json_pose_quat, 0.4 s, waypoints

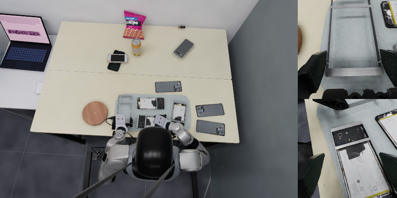R 183 9 51, 21 77 -60, 96 -29 -4, 82. L 206 174 36, 77 5 -64, 7 -100 -1, 76. Camera -22 26 1009, 34 1 -94, 7 -100 1
{"right": {"position": [0.183, 0.009, 0.051], "rotation": [0.282, -0.723, -0.527, -0.347], "gripper": 0.082}, "left": {"position": [0.206, 0.174, 0.036], "rotation": [0.017, -0.905, -0.028, -0.425], "gripper": 0.076}}

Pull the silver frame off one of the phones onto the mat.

{"right": {"position": [0.166, 0.006, 0.046], "rotation": [0.278, -0.726, -0.529, -0.341]}, "left": {"position": [0.201, 0.172, 0.022], "rotation": [0.016, -0.909, -0.032, -0.415], "gripper": 0.061}}
